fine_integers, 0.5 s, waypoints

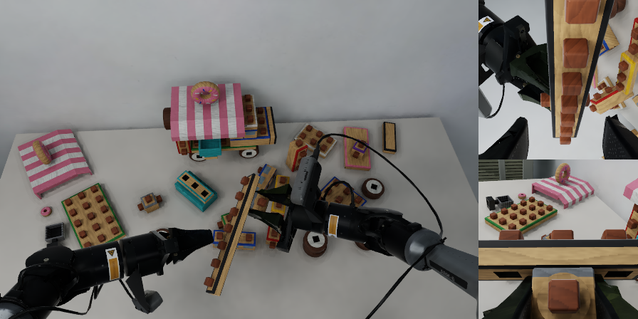R 305 -32 187, 38 88 -28, 92 -37 11, 31. L 230 71 215, 32 -89 -34, 25 42 -87, 45. Camera 14 15 800, 54 -3 -84, -5 -100 0
30464,-3242,18691,-17064,-12642,-13794,3093,23005,7120,21467,525,22782,-14987,4476

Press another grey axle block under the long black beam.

30459,-3240,18693,-17070,-12620,-13806,0,21679,5504,19977,1352,23283,-15334,4556
